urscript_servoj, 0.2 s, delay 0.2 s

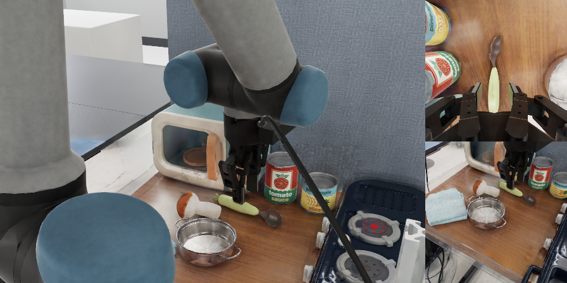R joints -196 -84 136 -144 -90 86, 422 17 57, 5 -1 -100, -98 20 -5, 39. Camera -267 -222 479, 83 37 -41, 41 -91 0
servoj([-3.4246, -1.4739, 2.3671, -2.5185, -1.5669, 1.4945])
rq_move(138)

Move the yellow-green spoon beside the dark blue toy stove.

servoj([-3.4188, -1.4683, 2.3648, -2.5217, -1.5677, 1.5091])
rq_move(137)
